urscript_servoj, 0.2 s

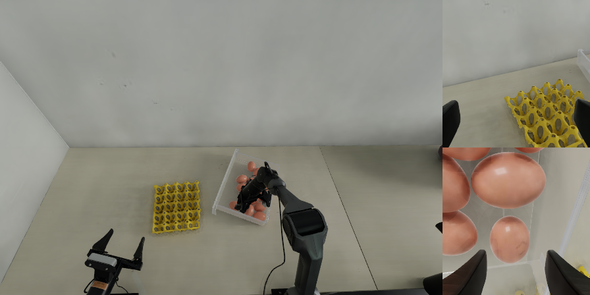R joints 11 115 -78 28 58 107, 363 -144 74, -4 39 -92, -93 33 18, 49. L joints -9 1 0 -21 10 28, 182 254 215, 97 -21 -12, -22 -97 -13, 99. Camera -49 -26 968, 63 -4 -78, -3 -100 3
servoj([0.1925, 1.9984, -1.3541, 0.4878, 1.0171, 1.8597]) # right
rq_move(129) # right
servoj([-0.1602, 0.0201, 0.0056, -0.3686, 0.1786, 0.4893]) # left
rq_move(0) # left

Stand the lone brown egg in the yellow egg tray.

servoj([0.2000, 2.0402, -1.3407, 0.5139, 0.9710, 1.8621]) # right
rq_move(131) # right
